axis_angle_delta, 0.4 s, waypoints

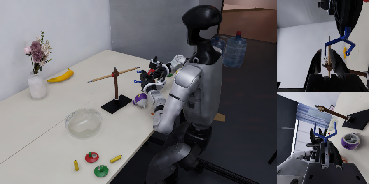R 262 -52 143, 27 96 -1, 30 -9 -95, 7. L 280 -10 177, 77 -55 31, 31 -9 -95, 21. Camera -264 889 718, 46 -72 -52, -84 -54 0

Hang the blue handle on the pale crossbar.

right position: 0.0 0.0 0.0; rotation: 0.49 0.87 -0.11 0.1; gripper: 0.0
left position: -0.1 -0.1 0.0; rotation: -0.60 0.80 0.01 0.5; gripper: 0.0
